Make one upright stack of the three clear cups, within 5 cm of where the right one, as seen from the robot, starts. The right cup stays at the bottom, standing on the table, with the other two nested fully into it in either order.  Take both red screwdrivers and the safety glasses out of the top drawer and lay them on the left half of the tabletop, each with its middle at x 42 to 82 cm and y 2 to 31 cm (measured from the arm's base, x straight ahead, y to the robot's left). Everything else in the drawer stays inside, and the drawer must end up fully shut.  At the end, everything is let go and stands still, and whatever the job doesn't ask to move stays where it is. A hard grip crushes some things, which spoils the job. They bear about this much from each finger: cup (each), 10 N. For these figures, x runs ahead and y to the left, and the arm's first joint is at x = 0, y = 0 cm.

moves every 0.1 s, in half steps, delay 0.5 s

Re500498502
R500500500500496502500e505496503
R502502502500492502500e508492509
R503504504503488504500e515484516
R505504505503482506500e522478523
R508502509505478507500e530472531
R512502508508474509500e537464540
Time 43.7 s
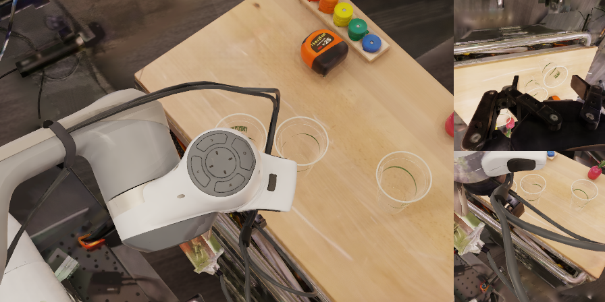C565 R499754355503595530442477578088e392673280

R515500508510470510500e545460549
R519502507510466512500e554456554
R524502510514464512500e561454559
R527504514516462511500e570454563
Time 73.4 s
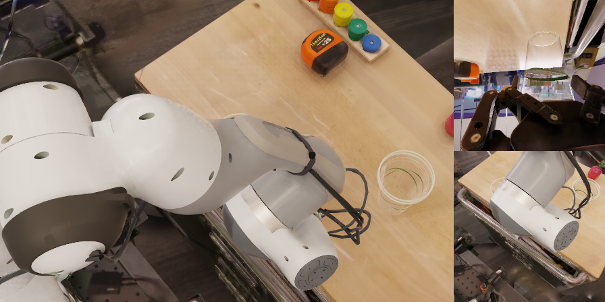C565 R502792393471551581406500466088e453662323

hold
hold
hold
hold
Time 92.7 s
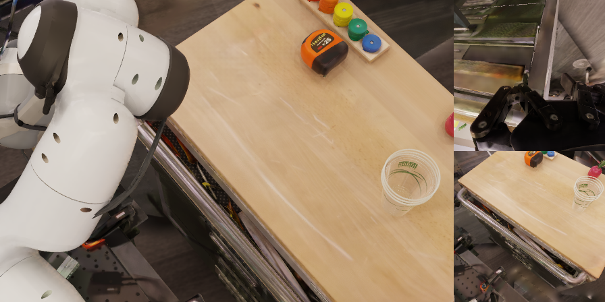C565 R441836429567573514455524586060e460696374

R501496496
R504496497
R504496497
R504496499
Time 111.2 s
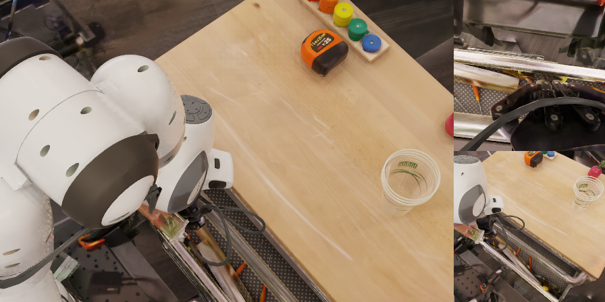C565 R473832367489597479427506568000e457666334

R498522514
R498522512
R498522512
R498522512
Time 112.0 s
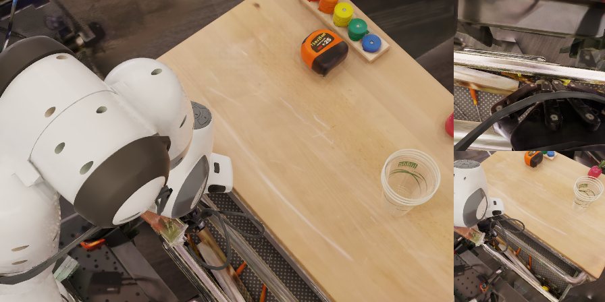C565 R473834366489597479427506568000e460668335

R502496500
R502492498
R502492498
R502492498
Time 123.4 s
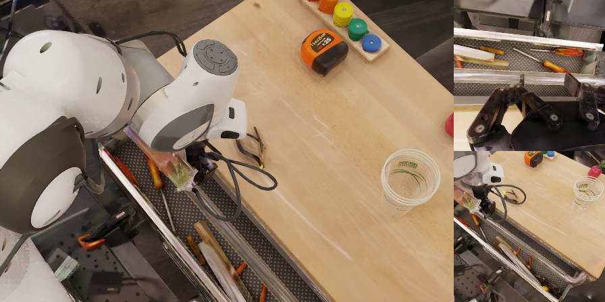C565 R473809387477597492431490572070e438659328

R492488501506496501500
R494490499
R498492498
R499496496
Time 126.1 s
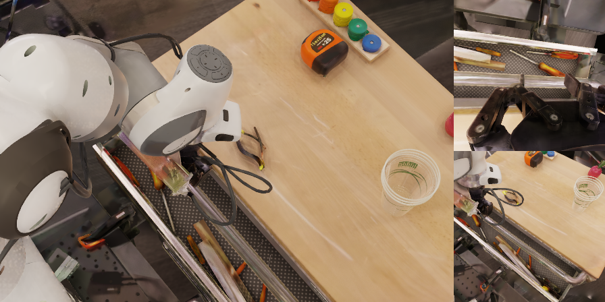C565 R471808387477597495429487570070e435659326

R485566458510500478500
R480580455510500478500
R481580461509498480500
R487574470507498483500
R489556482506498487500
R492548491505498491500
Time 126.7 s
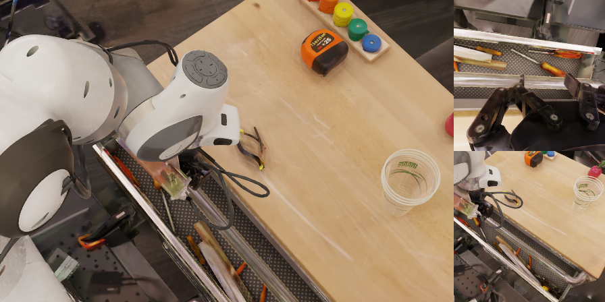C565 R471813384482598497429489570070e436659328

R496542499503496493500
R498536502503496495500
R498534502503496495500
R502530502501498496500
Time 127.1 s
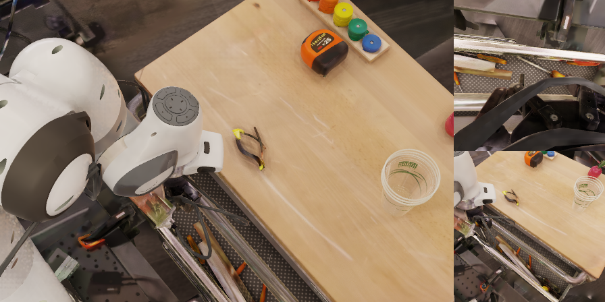C565 R469823379490600500429493570070e441661332

R503526504501496496500
R505524503501496496500
R503524506503498495500
R503520504503498495500
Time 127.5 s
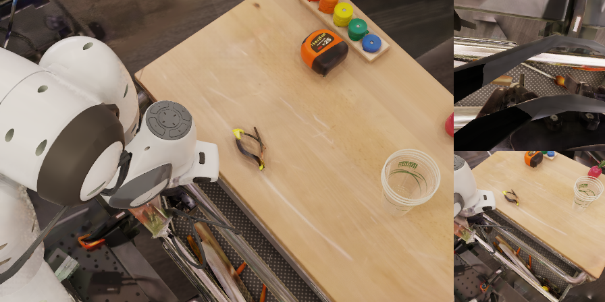C565 R468828379492600502429493570070e447663337

R503516504
R503510504
R505504503
R504502501
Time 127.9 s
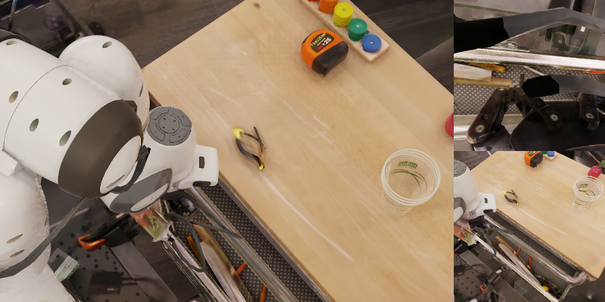C565 R469832379492600502429493570070e451666340

R504500501
hold
hold
R497500496
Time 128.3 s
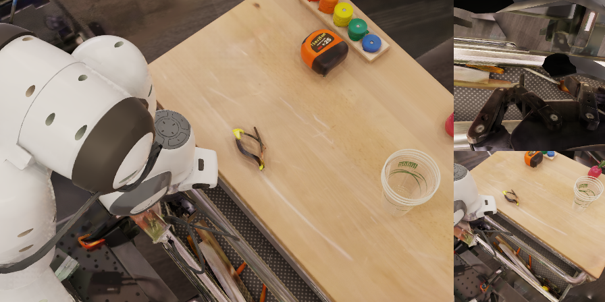C565 R468833379492600502429493570070e453667341

R497500496
R497500496
hold
Re490498504
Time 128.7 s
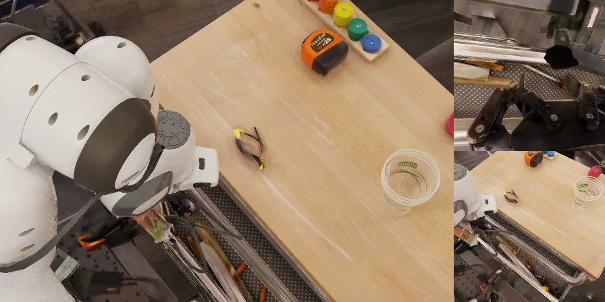C565 R469834379493600503428493569070e454667342

Re490498504
hold
hold
R504498501
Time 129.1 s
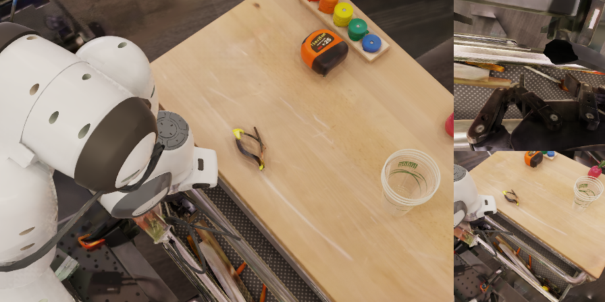C565 R469834379494600503428493569070e454667342

R504498501
R503498504
R501498504
R499498504
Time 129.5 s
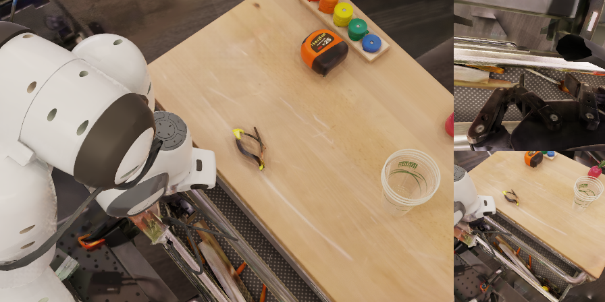C565 R468834379494600503428494570070e453667343

R496498503
R496498501
hold
hold
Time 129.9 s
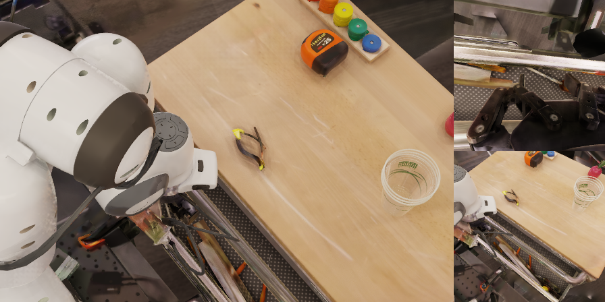C565 R469834379494600503428494569070e453667343

R498508498
R498516498
R497522496
R497528496498500502500
R500526498
R502528502496500501500
R506530501492500501500
R506532501490500502500
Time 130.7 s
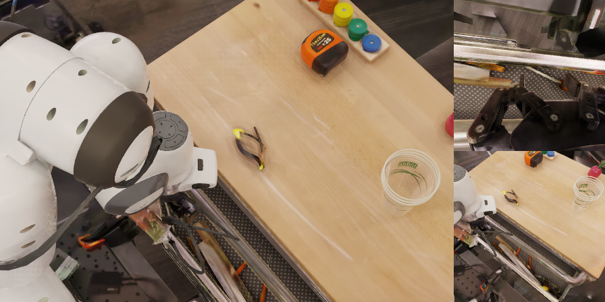C565 R469834379494600503428493569070e453668343

R504526499492502501500
R502520500494502501500
R504516497
R503512495
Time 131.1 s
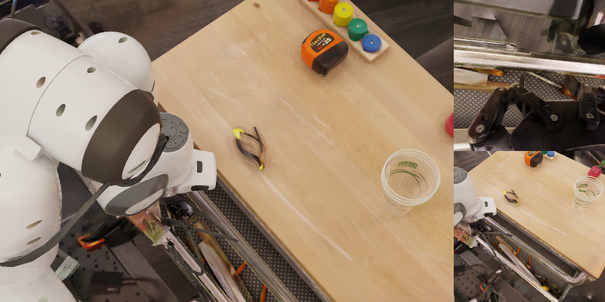C565 R468836379493600501428494569070e454669345

R503510495
R503510495
R501510496
R500508498
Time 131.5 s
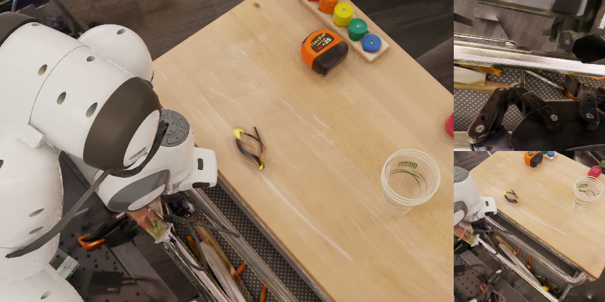C565 R468838379493600499427495568070e454671349

R498504500
hold
hold
hold
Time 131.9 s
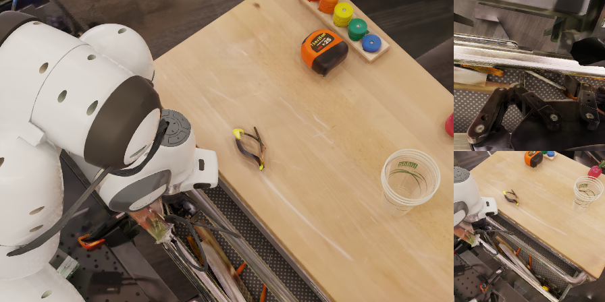C565 R469839379493600498427496569070e454671349

hold
hold
R505494495500500500488
R509490490502500500488
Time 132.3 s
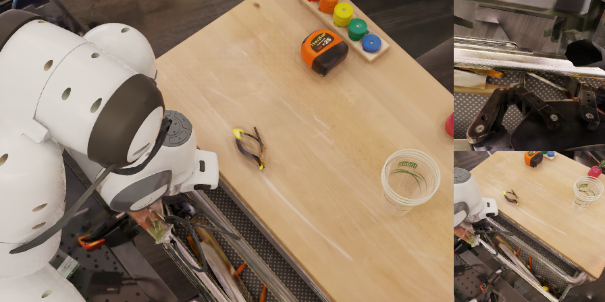C565 R469840379492600498428496569070e455672350

R510488488502500500479
R500500500500500500500
R500500500500500500504
R489502508500498500510
R489502508500498500511
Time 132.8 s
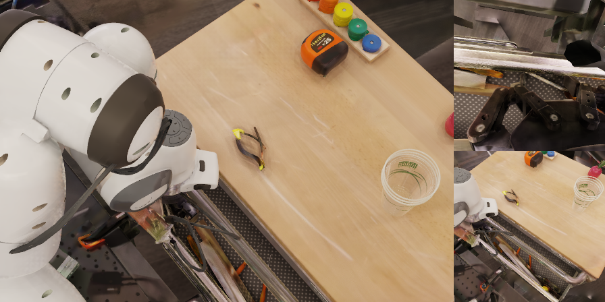C565 R469840378493600498429496570059e455672350

R491502508
R494502503
hold
hold
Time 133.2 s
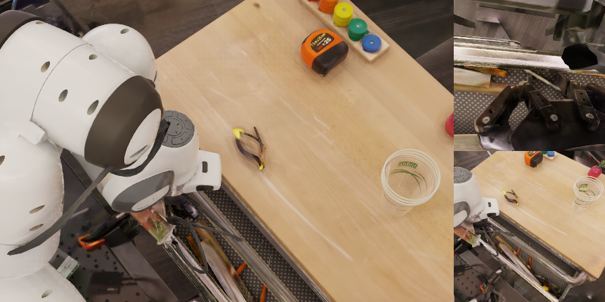C565 R470839378493600498429496570056e454671350

hold
hold
R500498498
R502492498502498500500
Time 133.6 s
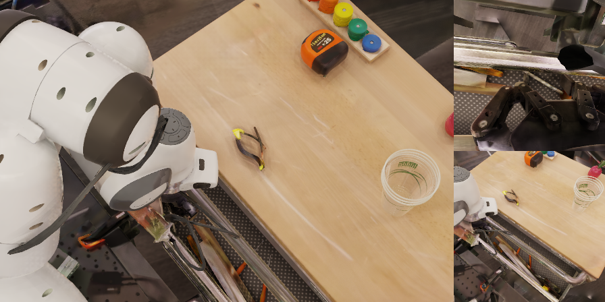C565 R469839379493600498429497570058e454671350

R507492493
R510490486
R515490481504498499489
R518490477504498499489
R518490475504496497479
R516490475504494497488
R513490482504494497490
R500500500500500500500
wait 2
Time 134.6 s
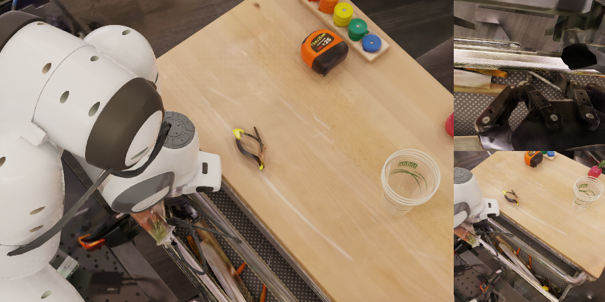C565 R471839377492600498430496571046e455671349

hold
hold
hold
hold
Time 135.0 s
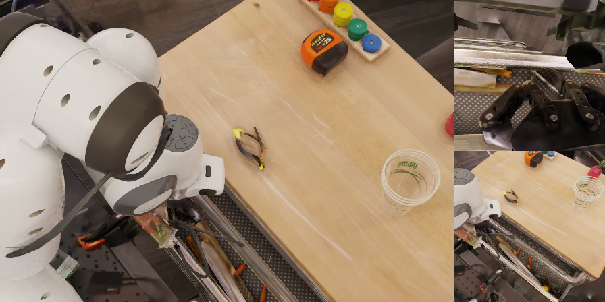C565 R472839376493600498431496572035e455671348

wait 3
R501494494500496500500
R502488488500492500500
R502488488500492500500
R502488488500492500500
R502488488500494500500
R502488488500494500500
R500490490
R499490494
R500492498
R500494500
hold
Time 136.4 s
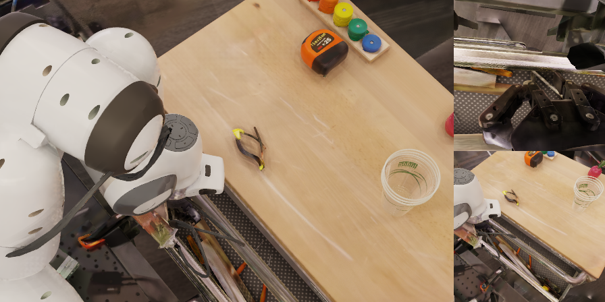C565 R472839376492600498429496571036e455671348

hold
hold
hold
hold
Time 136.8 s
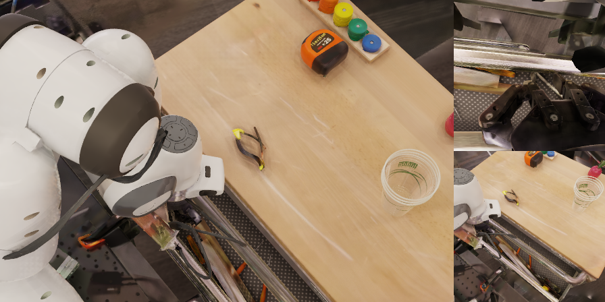C565 R471837375493600498428496569036e454670347

R500506500
R500510500
R500510500
R500510502
R502508500500500500489
R505508495502500500489
R507508495505502495485
R509508494509504492494
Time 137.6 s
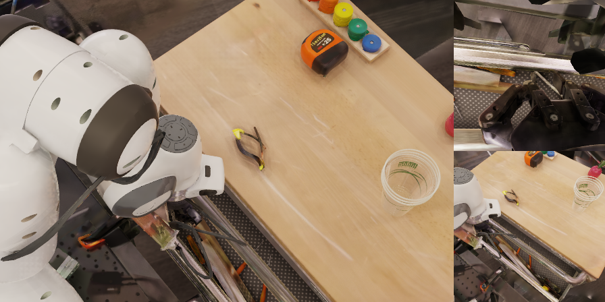C565 R472837375493600498428496569036e454669346

R511508496512504488490
R510508496514504485495
R508510497516506485490
R508510497516506485494
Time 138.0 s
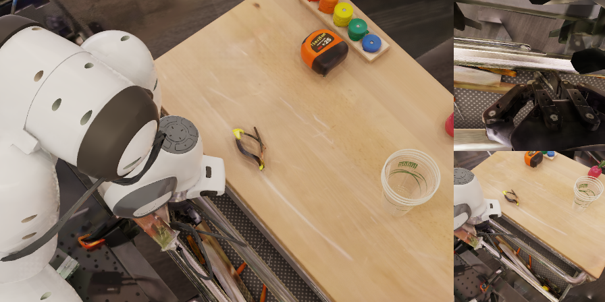C565 R472837374493600498429496570024e455669345

R504512499510506490487
R498512502507504495492
R495510509506504497493
R495508509
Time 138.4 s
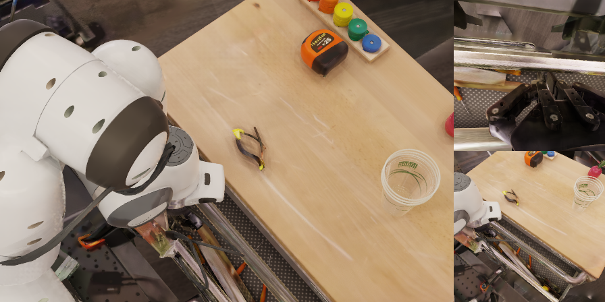C565 R474836373499600504430496571014e458670344

R497508509
R497508507
R495508507
R497506505
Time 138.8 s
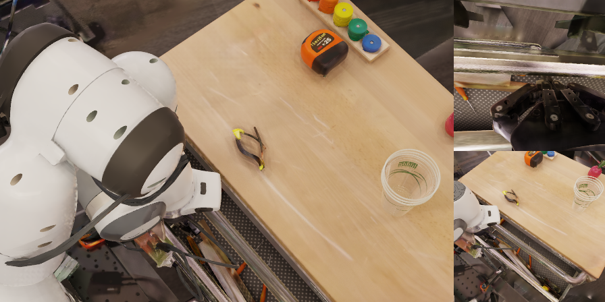C565 R475837372503600508430496571000e462672343

R498504502
hold
hold
R503498504
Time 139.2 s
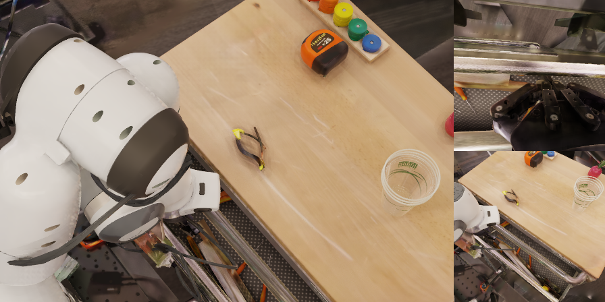C565 R475837373504599509431496572000e463672344

R503498504
R503498504
hold
hold
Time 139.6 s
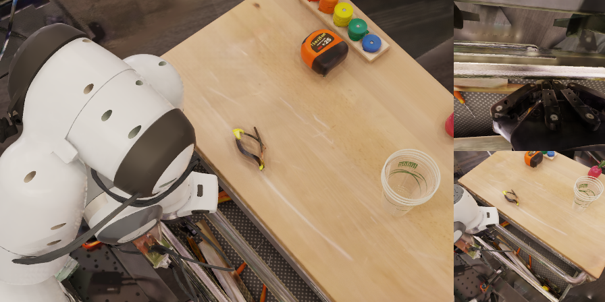C565 R474838373504599510432496573000e464673344

hold
hold
hold
R500484498498502502500
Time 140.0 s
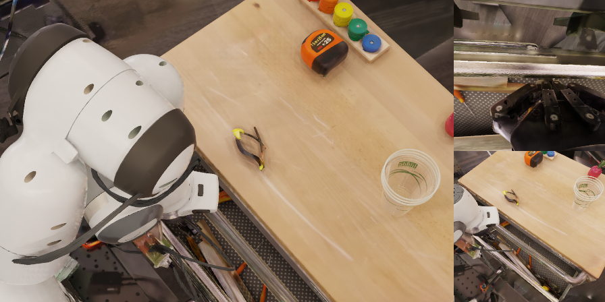C565 R475838373504599510432496573000e464673344

R501468496
R502460498497506505500
R504456499497510505500
R497464505498514500530
R488474510502518498530
R485490507500518498528
R484502503500518500518
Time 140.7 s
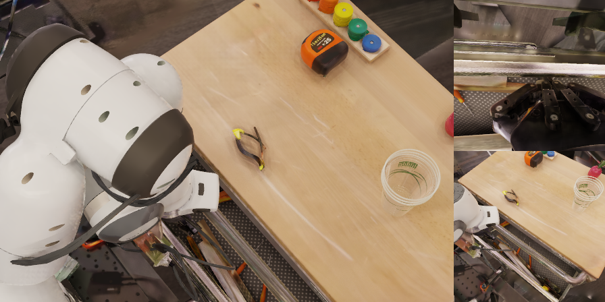C565 R475837374503600509432495573000e462672343

R492510499500512498509
R495516497500508498500
R497520496500506498500
R497524496
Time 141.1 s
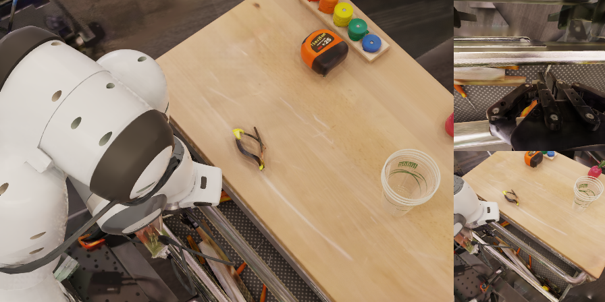C565 R474833376502599510438494578021e459669341

R500526498
R502528498
R504522499
R504518497
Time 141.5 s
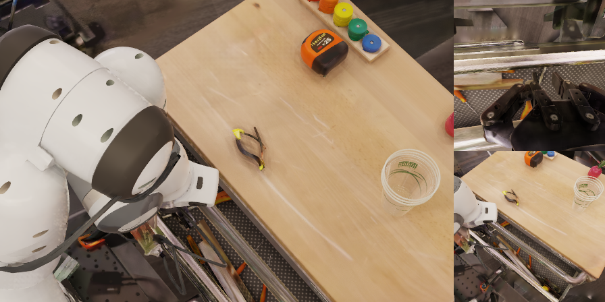C565 R473834376503599510441493580030e459670342

R506512497
R505508495
R507506495
R507506495
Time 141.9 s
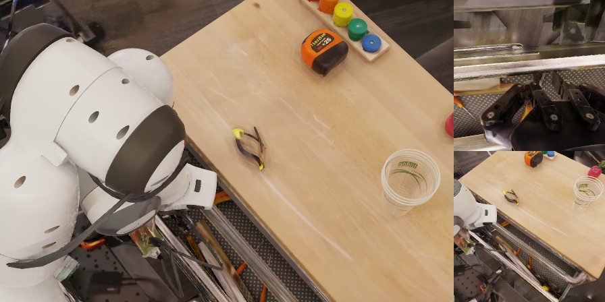C565 R473837376502599511441493581030e462672344

R505506495
R502506498
R502504498
hold
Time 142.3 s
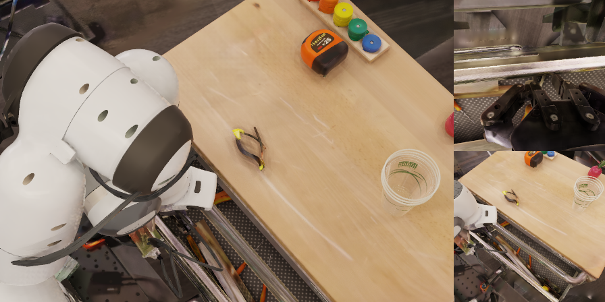C565 R473837377502599511442493581030e463673345

hold
hold
hold
hold
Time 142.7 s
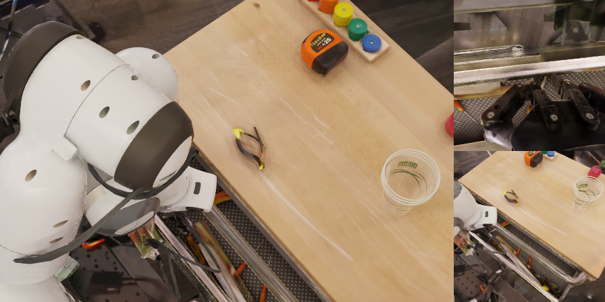C565 R473838376503599510443494582030e463674346

hold
R500498500500500500488
R500498500500500500488
R500498500500500500490
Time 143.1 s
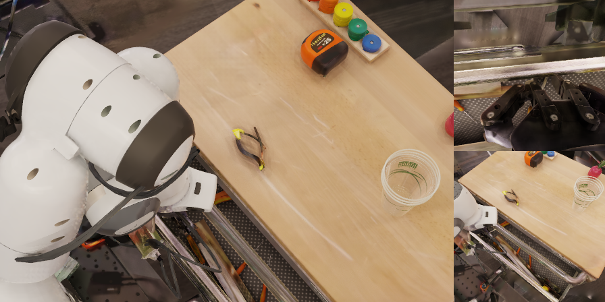C565 R473838376503599510442494581030e463674346

hold
hold
hold
hold
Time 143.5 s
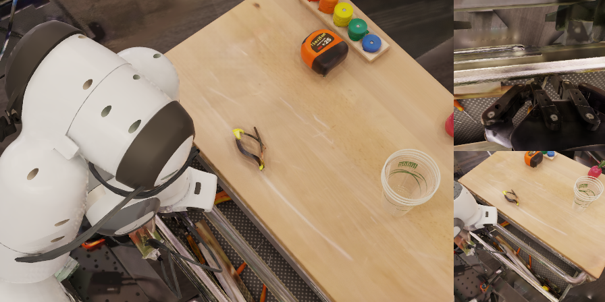C565 R473838376504599510442494581019e463674346

hold
hold
hold
R500498500500500500493
R500498500500500500493
R500498500500500500494
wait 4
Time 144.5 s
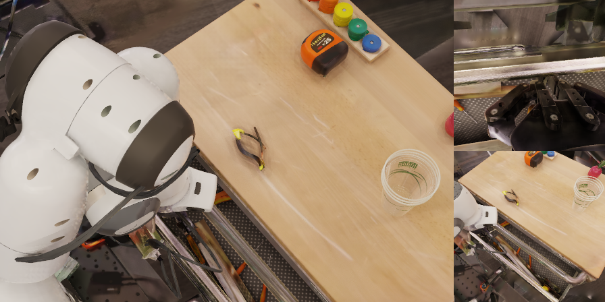C565 R473838376504599510442494581011e463674346

hold
hold
hold
R498500500498500500489
R498500500498500500489
R498500500498500500491
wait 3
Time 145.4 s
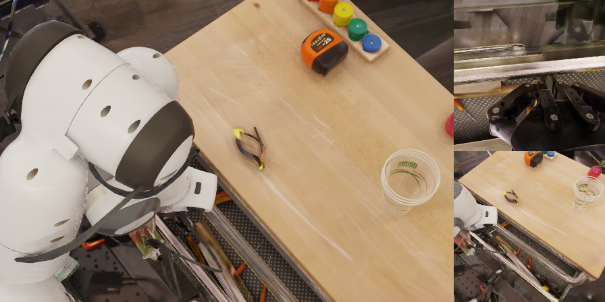C565 R474838376504599510442494581010e463674346

hold
hold
hold
hold
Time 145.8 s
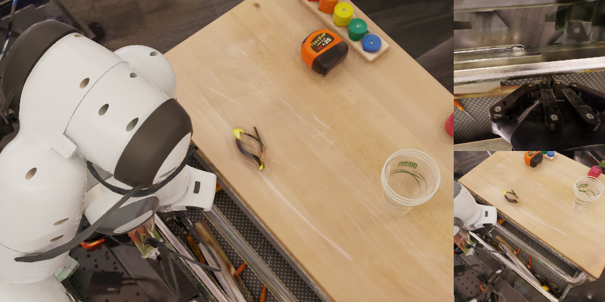C565 R473838376504600509442495581005e463674346

hold
hold
hold
hold
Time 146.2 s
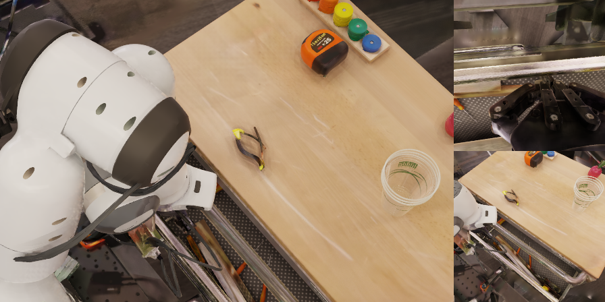C565 R473838376504600509442495581005e462673346

R500490512504496499496
R502480526508492497496
R495468533508488497496
R488458537508484499496
R481450532504486501496
R476446528501490506496
R477442522492494515496
R477442520486496523496
R479444522480500528496
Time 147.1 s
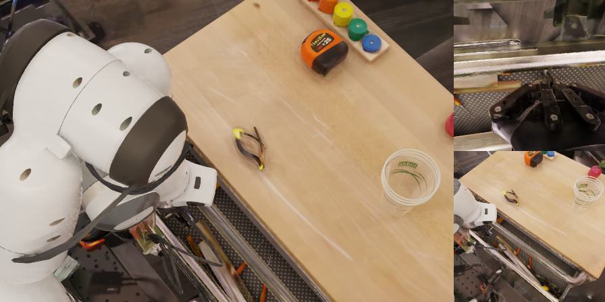C565 R473836379504599511440494580005e459671345

R482450523477500530496
R463462508473500533496
R446476491469500534496
R435476475471500531496
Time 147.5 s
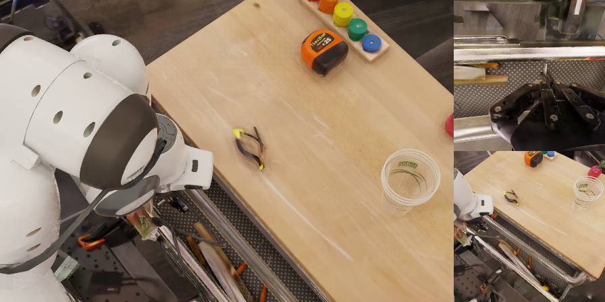C565 R469830383495600508437491577005e451666340

R429472465472500527496
R433464463476500524496
R424442460474502525496
R414424458472502527496
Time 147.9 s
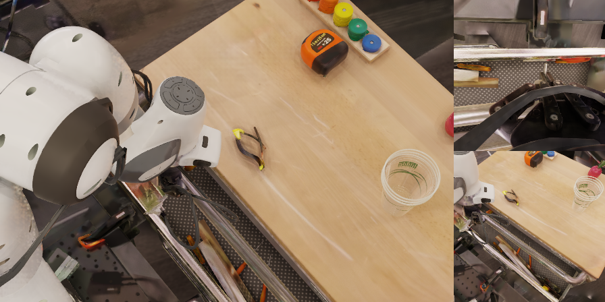C565 R462823386477597495439489578005e444662335

R410406458477504520496
R410396460484504513496
R416388459490504504496
R421384454493504497496
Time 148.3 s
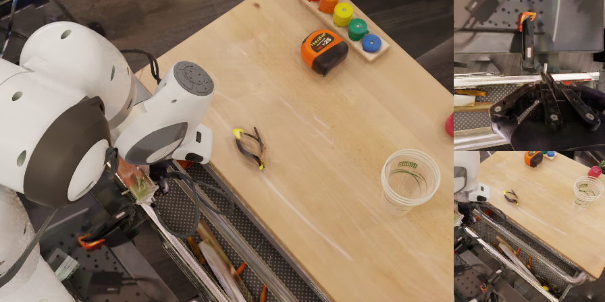C565 R451818380461590482439489579005e440661333

R469388485503504483496e368500366
R517392519511504472496e391510383
R553426548517506467496
R571456559519506466496
